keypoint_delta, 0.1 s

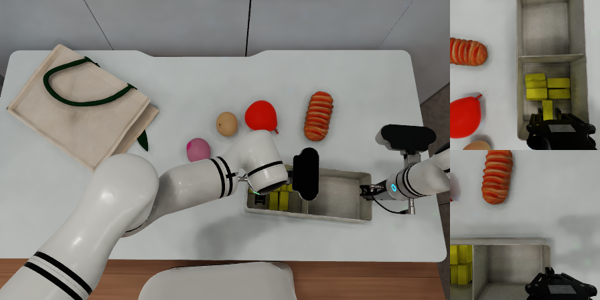R 336 777 122, 0 100 0, 99 0 -11, 2. L 79 799 148, 8 99 8, -10 9 -99, 31. Camera 841, -1 96 30, 100 1 0

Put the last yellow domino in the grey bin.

R500500500505500500496500500 L499484499498501495499500504
